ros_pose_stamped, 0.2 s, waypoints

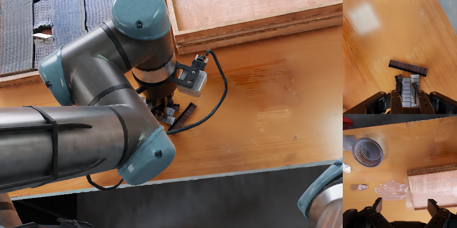R 374 -361 412, 48 1 -88, -2 100 0, 88. L 323 93 17, 0 0 -100, -93 37 1, 26. Camera 7 5 713, 39 10 -91, 4 -100 -9
right_pose: {position: {x: 0.3739, y: -0.3611, z: 0.4119}, orientation: {x: -0.010, y: 0.969, z: 0.001, w: 0.247}}
right_gripper: {position: 0.0875}
left_pose: {position: {x: 0.3229, y: 0.0933, z: 0.0171}, orientation: {x: 0.563, y: -0.826, z: -0.003, w: 0.001}}
left_gripper: {position: 0.0263}

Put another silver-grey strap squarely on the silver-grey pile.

right_gripper: {position: 0.0876}
left_pose: {position: {x: 0.3227, y: 0.0935, z: 0.0171}, orientation: {x: 0.566, y: -0.824, z: -0.003, w: 0.001}}
left_gripper: {position: 0.0079}
